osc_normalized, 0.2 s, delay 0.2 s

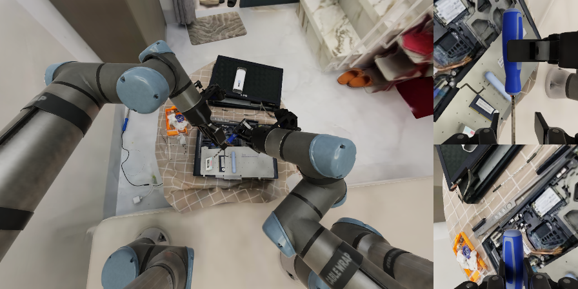R 440 -26 129, 44 51 -74, -47 -58 -67, 21. L 392 35 140, -44 -51 -74, -49 -56 67, 41. Camera 229 24 628, 31 4 -95, 6 -100 -3

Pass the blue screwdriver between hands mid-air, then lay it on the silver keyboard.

[0.000, 0.000, 0.002, 0.000, 0.000, 0.000, 0.99, 0.003, 0.003, 0.037, 0.000, 0.000, 0.000, -1.00]
